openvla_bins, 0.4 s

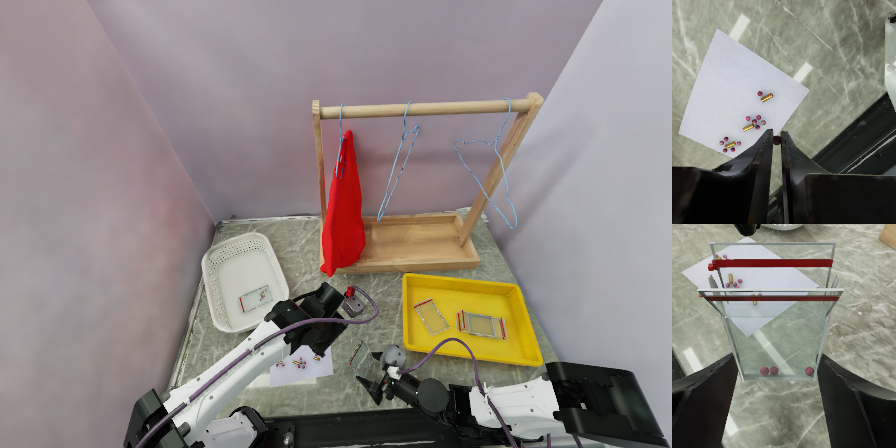R 80 368 716, -80 -28 53, 57 -64 52, 66. L -28 307 718, 31 41 86, 65 57 -51, 6. Camera 893, -3 -66 -75

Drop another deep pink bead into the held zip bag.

128 128 128 128 128 128 159 169 113 91 148 126 96 0
